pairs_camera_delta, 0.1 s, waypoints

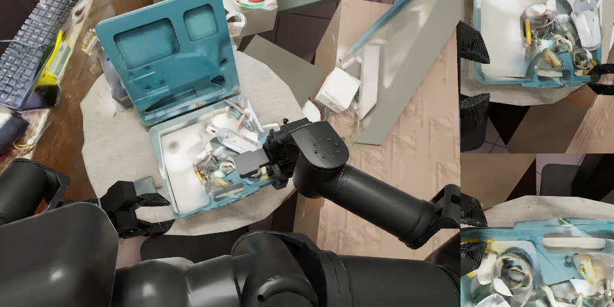R 125 77 781, -2 45 89, -36 -84 41, 17. L -158 154 701, 62 10 78, 36 84 -40, 41. Camera 858, 0 -27 -96

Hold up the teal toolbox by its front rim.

R: position x=+0 y=+1 z=+1 rotation rx=+0.6 ry=-0.2 rz=-0.1 grip=-17 | L: position x=+3 y=+1 z=+1 rotation rx=+0.0 ry=+0.0 rz=+0.4 grip=-1
